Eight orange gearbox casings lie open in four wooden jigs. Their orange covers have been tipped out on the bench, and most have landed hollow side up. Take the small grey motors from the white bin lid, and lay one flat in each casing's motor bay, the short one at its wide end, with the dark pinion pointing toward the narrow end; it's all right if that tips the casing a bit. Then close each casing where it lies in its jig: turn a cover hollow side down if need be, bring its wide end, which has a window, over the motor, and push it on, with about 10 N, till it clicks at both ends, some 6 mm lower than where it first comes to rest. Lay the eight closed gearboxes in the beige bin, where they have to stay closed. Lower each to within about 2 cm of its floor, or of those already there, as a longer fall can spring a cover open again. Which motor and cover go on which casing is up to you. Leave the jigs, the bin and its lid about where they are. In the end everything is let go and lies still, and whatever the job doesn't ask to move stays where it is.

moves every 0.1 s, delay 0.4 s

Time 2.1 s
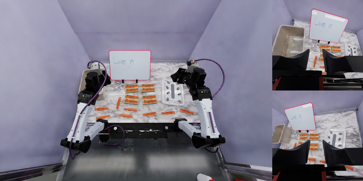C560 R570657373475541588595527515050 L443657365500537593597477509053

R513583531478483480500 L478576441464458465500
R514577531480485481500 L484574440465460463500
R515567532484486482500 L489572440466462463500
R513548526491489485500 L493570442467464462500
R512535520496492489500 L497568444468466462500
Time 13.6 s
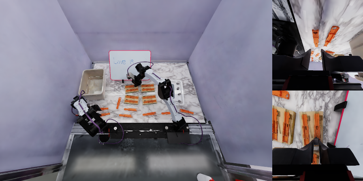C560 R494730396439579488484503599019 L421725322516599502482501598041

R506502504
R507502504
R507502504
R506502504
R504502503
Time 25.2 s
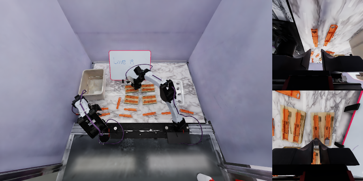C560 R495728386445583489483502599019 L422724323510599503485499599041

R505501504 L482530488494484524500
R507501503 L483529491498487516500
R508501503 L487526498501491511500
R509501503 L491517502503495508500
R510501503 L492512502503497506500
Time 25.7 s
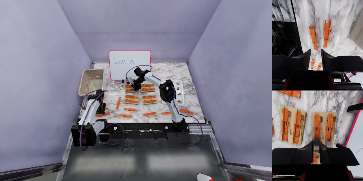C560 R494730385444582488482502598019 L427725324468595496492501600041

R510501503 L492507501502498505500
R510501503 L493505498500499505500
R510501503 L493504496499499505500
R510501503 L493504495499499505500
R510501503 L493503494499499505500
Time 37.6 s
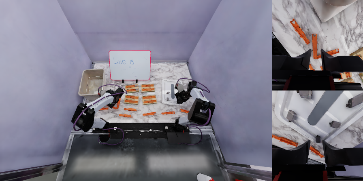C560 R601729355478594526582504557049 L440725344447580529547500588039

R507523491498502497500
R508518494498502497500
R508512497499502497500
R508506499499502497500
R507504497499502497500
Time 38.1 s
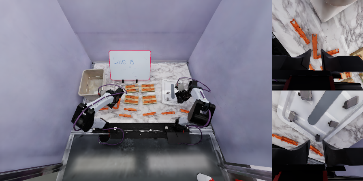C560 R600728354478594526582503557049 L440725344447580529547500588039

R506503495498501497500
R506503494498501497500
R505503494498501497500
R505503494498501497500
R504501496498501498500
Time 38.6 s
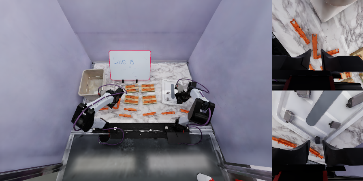C560 R601732355478594527582503557049 L440725344447580529547500588039

R503500498
R502499499
hold
hold
hold
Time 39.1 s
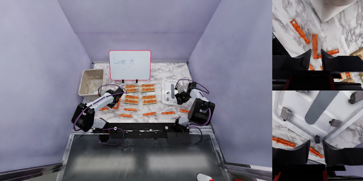C560 R602733353481595525583502556049 L440725344447580529547500588039

hold
R498497501502497501500 L500503499
R498494502504495502500 L500507499
R496494505505493503500 L500514498
R493493508506492505500 L501519499500499499500
R490494511506493504500 L503518501
R490495512505495504500 L504516504
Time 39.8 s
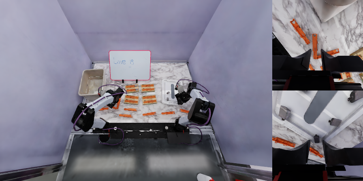C560 R603733353481595525583501556049 L440725343446580528547501588039

R492496510504497503500 L505510505
R494496510504498503500 L505506506502499498500
R494496509503498502500 L505503505
R494496509503498502500 L504502504
R494496509503498502500 L504502504
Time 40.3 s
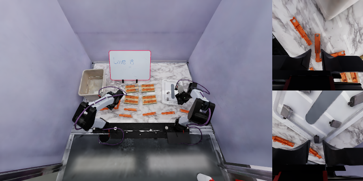C560 R602732354478594526580501561049 L439730341445579526547504588039

R495496509503499502500 L504501504
R496496509503499502500 L504501504
R498496508503499502500 L503501503
R499497506 L503500502
R499499504 L502499502
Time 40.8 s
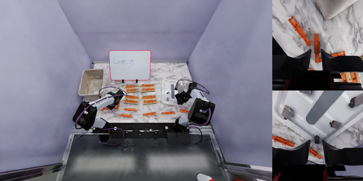C560 R602732354478594526579502561049 L439731342446580527547503588039

R500500501 L502499501
L502499501
hold
hold
hold
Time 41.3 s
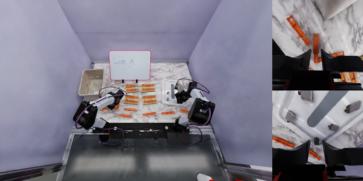C560 R601731356475593529578502562049 L440732342446580527546502589039

hold
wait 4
R500500500500500499480 L499500499500501500492
R500500500500501499480 L499500499500501500492
R501500499500501499485 L499500499500501500494
R500500499
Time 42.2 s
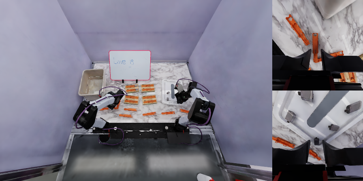C560 R601731356475593529578502562049 L440732343446580527547501589039

hold
hold
hold
R501500498499501500483 L499500499500500500483
R501500498499501500483 L499501499499500500483
R501500498499501500475 L499502498499500500472
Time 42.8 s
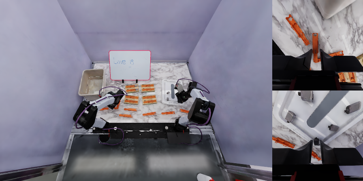C560 R600731356475592529578501562029 L440732343446580527547501588032

R501500499500500500481 L499502498499500500482
R501495499500500500482 L499497498499500500482
R500489499500500500482 L499492498499500500483
R500478499 L500480499
R501466499 L501470501500502500490
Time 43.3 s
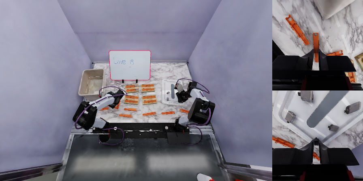C560 R600731356476593529578501562019 L440731343447580528547500588018

R500466499 L509465511501513500490
R499472496 L515467519502523501490
R488486493497498502490 L525476529502540502490
R479494493496496502490 L534483540503552502490
R457497497498491503490 L543487551505562500490
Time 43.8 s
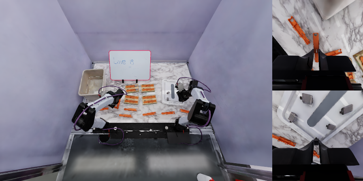C560 R601725358476592531578499562019 L441727343448580529548500588018

R440498501500488504490 L548488557507567499490
R425499502501485505490 L550490558508570500490
R420503502500485505490 L551490560509571499490
R418505504500486505490 L554489560510573498490
R419505506501487505490 L557488560510574497490
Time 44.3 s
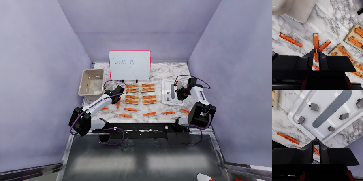C560 R594720358474592529574500567019 L450720352469580551584499554018

R420506509501487505490 L560480563513575495490
R419504513502487505490 L562474565515576493490
R417500518504487506490 L562475561515576492490
R415497521505486507490 L559478555513576492490
R414497520505486507490 L553485543511570492490
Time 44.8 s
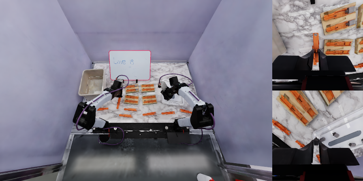C560 R561720358462590521553503585019 L463722369515582556598497479018

R414498519505485507490 L545491532508564493490
R413499517505485507490 L531503515505548493490
R413499516505484507490 L521511505502534494490
R424504513504486506490 L510515495500521494490
R435509511503487506490 L506513497500512494490
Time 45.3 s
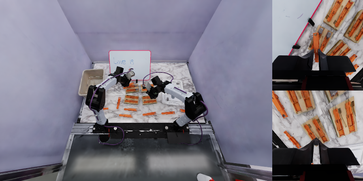C560 R529721360454588512532504595019 L481718393558575532550499413018

R458515506501491505490 L506505502501507494490
R474518504501494504490 L505501504501504494490
R485513502501496504490 L506500503500503494490
R488508502501497504490 L505500503500502494490
R491506501501497503490 L505500503500502494490
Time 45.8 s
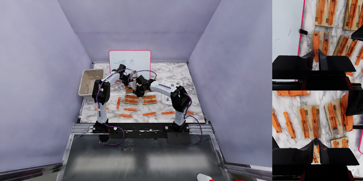C560 R501723364448585507514501599019 L486724396566574511517500402018

R493508499500497502490 L505499503499501494490
R494508498499497502490 L505500502499501495490
R495508497499497501490 L504500502499501497490
R495509497499497501490 L503498502
R495509497499497501490 L502496502
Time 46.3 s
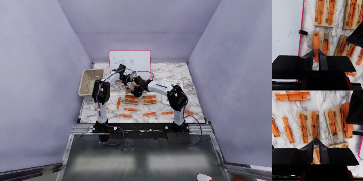C560 R497726366446584507513500599019 L487724396568573511515500401018

R496508497499497501490 L501495503
R498505497 L501495503
R500503498 L500496502
R501501499
R501501499
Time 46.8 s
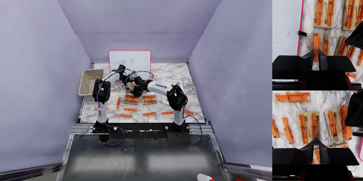C560 R496727366446584507512500599019 L488725396570571509514498401018

hold
hold
hold
hold
hold
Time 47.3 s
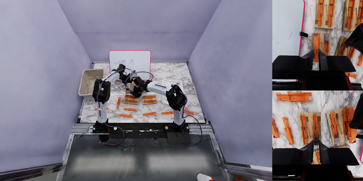C560 R495728365445583505510501599019 L488724397571570509514499401018

hold
hold
hold
R501503500 L500500501502500500490
R501506500499500501490 L500501501
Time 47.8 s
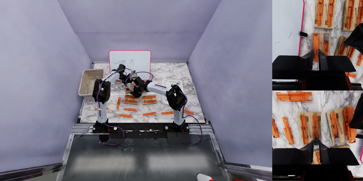C560 R496728365445583505510501599019 L488724396571570509514498401018

R501508500499499502490 L500502501504501501490
R501508501499499503490 L500504500505502502490
R501505503 L499505499505502502490
R501502504 L498505499505502503490
R501501503 L498503499504501502490
R502500502 L499501500504501502490
R504501502 L499500499503500502490
R506500502
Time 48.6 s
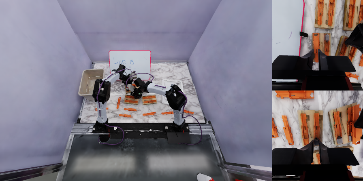C560 R496730364444583504509502600019 L488725397570570509513501401018

R507500501
R509500501 L500497501
R509500501 L501497501
R508500501
R508500501
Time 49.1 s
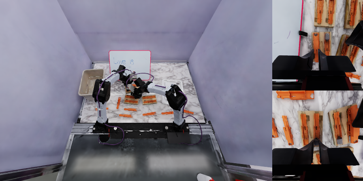C560 R496731364443582503508502600019 L487726397569571510512502401018

R508500501
R508500501
R507500501
R505500500
R503499499
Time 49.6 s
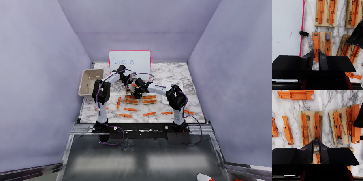C560 R496731364442581503508502600019 L487725397569572512512505401018

R502499499
R500497501
R499496501
R499496501
R498496502
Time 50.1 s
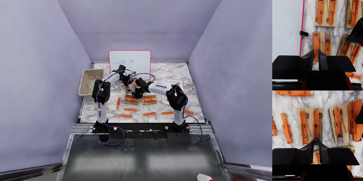C560 R498731364443582502509503600019 L487725397569572512512505401018

R498496502
R498496502
R498496502
R498496502
R497497502
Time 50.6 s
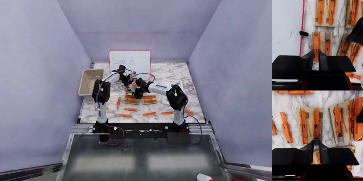C560 R498731364444583503509503600019 L487725397569572512512505401018

R497497502
R497498502
R498498502
R498498502
R498498502
R497498502
R497498502
R497498502
R498499501
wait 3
R501500500 L501500499498500499490
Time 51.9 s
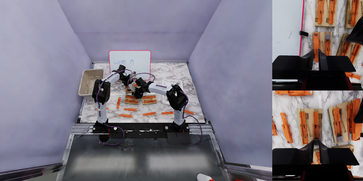C560 R498731364443582503509502600019 L487725397569572512512505401018

R501499500500501500490 L501500499497500498490
R502499499 L502500499496500497490
R503498499501502500490 L502499501495500497490
R503499499 L501499503496500497490
R503499499 L501500505497499498490
R503502498 L501503504
R504504497 L500506504
R504505497 L499506505
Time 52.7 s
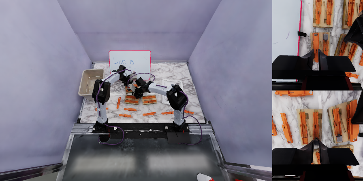C560 R498730364443582504509502600019 L488725395570571509511501401018

R504505497 L499506505
R503504497 L499505504
R502502498 L498503502
L498500502
L498499502
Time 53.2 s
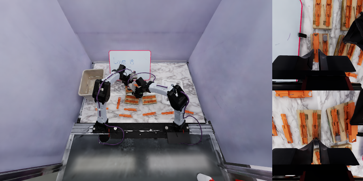C560 R498729365443582505510501599019 L488724396571570508511500401018

hold
hold
hold
hold
R500502500 L500501500
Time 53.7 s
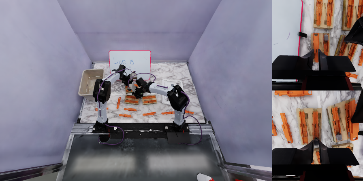C560 R499730364443582505511501599019 L488725396571570508512499401018

R500503499 L500502500
R500503499 L499504501
R500504499 L498505501501499500490
R500503499499500500518 L498507501
R500503499499500500518 L498509500
R500503499499500500517 L497513498500499501490
R500503499 L496516495499499502490
R499497499 L494518495498499503490
R499492500 L493521493497499504490
R499479500 L493524493497499505490
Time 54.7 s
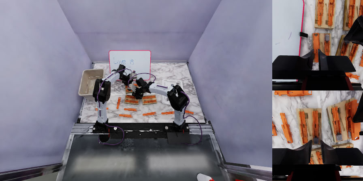C560 R499730364443582506511501599034 L488726397571570509512500401018

R500467501 L491527491496499506490
R510459506500499500500 L489531489495498507490
R520456512501498500500 L488534488494498509490
R545469518500497498500 L487536487494498509490
R565482523499496496500 L487534487494498509490
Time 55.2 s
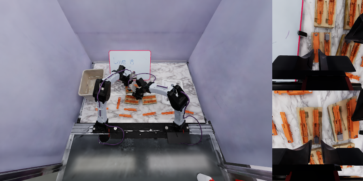C560 R500730363444583505511502599035 L487727397571570509513499401018

R577492525498493495500 L487534487494498509490
R580496523498491494500 L487533487494498509490
R579498520498489495500 L487533487494498509490
R577496520499487496500 L487533487494498509490
R575494523499487497500 L487533487494498509490
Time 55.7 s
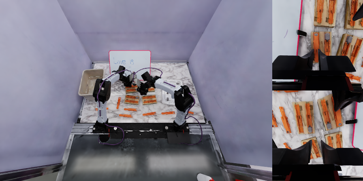C560 R510719370445583508514500599035 L487729396571570508513499401018

R575496524498487497500 L487533487494498509490
R574502523496487496500 L487533487494498510490
R575508519494487496500 L487533487494498510490
R575509517494487496500 L487533487494498510490
R576508518494487496500 L487533487494498510490
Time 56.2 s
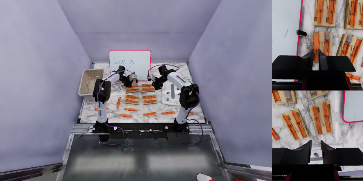C560 R544718383452587508514499599035 L487729396571570508513499401018

R576507518494487496500 L487533487494498510490
R576508518493488495500 L487533487494498510490
R564514510492489496500 L487533487494498510490
R552520503491490497500 L487533487494498510490
R530529492491491499500 L487533487494498510490
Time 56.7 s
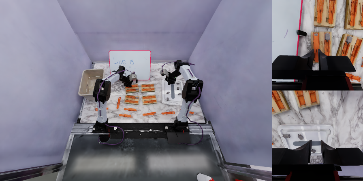C560 R579717399457590508508495600035 L487729396571570508513499401018

R514535488491492500500 L487533487494498510490
R503535487492493501500 L487533487494498510490
R499535489493495501500 L487533487494498510490
R500530493495496501500 L487533487494498510490
R499526494495497501500 L487533487494498510490
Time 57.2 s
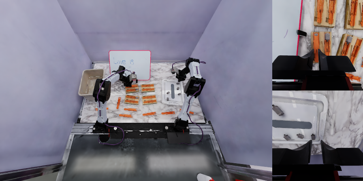C560 R604721408462592505503496600035 L487729396571570508513499401018

R499519495496497501500 L487533487494498510490
R498517494495497502500 L487533487494498510490
R498516492494497502500 L487533487494498510490
R498515492494497502500 L487533487494498510490
R497515492494498502500 L487533487494498510490
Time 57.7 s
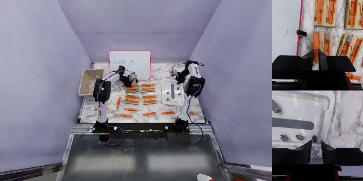C560 R604727407462593502500497600035 L487729396571570508513499401018

R497514492494498502500 L487533487494498510490
R497512492495498502500 L487533487494498510490
R498508493496498501500 L487533487494498510490
R498501494 L487533487494498510490
R498499496 L487533487494498510490
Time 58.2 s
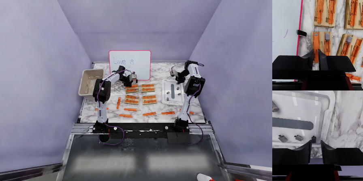C560 R604728407462593502499497600035 L487729396571570508513499401018

R499499497 L487533487494498510490
R500499498 L487533487494498510490
L487533487494498510490
L487533487494498510490
L487533487494498510490
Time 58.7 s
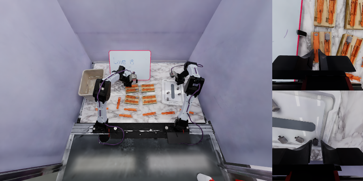C560 R604731405461592498497501600035 L487729396571570509513499401018

R500499500500501500494 L489529489495499508490
R500499500500501500494 L491524491496499507490
R500499500500501500478 L493518493497499506490
R500499500500500500482 L496512495499500504490
R500499500500500500475 L498506497500500502490
R500499500500500500481 L501501499501501501490
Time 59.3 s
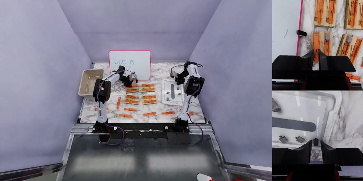C560 R604731405461592497497502600032 L487729396571570509513499401018

R500494500500500500482 L502497501502501500490
R500489500500500500482 L504492502503501499490
R498477499 L504491502503501499490
R496466501 L504489502503501499490
R481463496502501501490 L504481502503501499490
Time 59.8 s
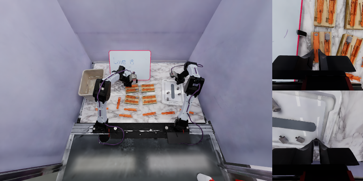C560 R604731405461592497497502600019 L487729396571570508513499401018

R466466487502502501490 L504473502503501499490
R440474474502503503490 L503462501503501499490
R422477471504503504490 L502453501503501499490
R414481475508505505490 L490445498503495499490
R412485481510506506490 L478439495502490500490
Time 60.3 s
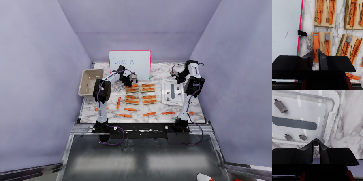C560 R602726403461592495497504600019 L487728397571570508513499401018

R413490483509508507490 L454435491501479501490
R413492484509509508490 L436435492501470502490
R412492484508510509490 L423440492500463504490
R411491482508510510490 L417448489498460505490
R410489482508510511490 L417456488495459506490
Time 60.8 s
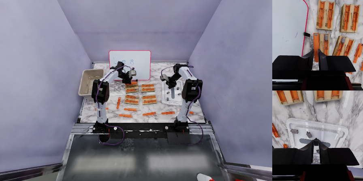C560 R574722385460591491496508600019 L485714398571569512517499402018

R409489481507510511490 L417461487494459506490
R408488481507510512490 L414469487494457505490
R407488480506511511490 L412471489497456505490
R408489480506511511490 L408479489500453504490
R408488481506512511490 L406487489502451503490
